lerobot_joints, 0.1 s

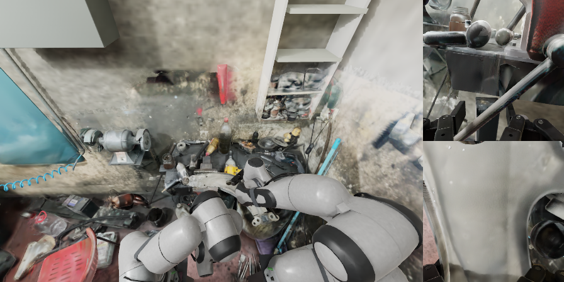R joints 11 -11 10 -159 4 144 -23, 337 -172 125, -7 -2 -100, 65 -76 -3, 85. L joints -69 52 0 -147 104 98 155, 333 143 -35, 96 18 -21, 21 -97 10, 57. Camera -57 32 1088, 67 0 -74, -3 -100 -2
{"right_j1.pos": 11.3, "right_j2.pos": -10.7, "right_j3.pos": 10.3, "right_j4.pos": -158.8, "right_j5.pos": 4.0, "right_j6.pos": 143.5, "right_j7.pos": -23.3, "right_grip.pos": 96, "left_j1.pos": -68.7, "left_j2.pos": 51.6, "left_j3.pos": -0.3, "left_j4.pos": -147.0, "left_j5.pos": 103.7, "left_j6.pos": 98.2, "left_j7.pos": 155.0, "left_grip.pos": 64}

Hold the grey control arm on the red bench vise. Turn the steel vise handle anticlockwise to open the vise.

{"right_j1.pos": 11.0, "right_j2.pos": -10.7, "right_j3.pos": 10.0, "right_j4.pos": -156.1, "right_j5.pos": 3.9, "right_j6.pos": 143.4, "right_j7.pos": -23.1, "right_grip.pos": 93, "left_j1.pos": -69.3, "left_j2.pos": 52.7, "left_j3.pos": -0.6, "left_j4.pos": -145.0, "left_j5.pos": 104.6, "left_j6.pos": 98.9, "left_j7.pos": 155.4, "left_grip.pos": 18}
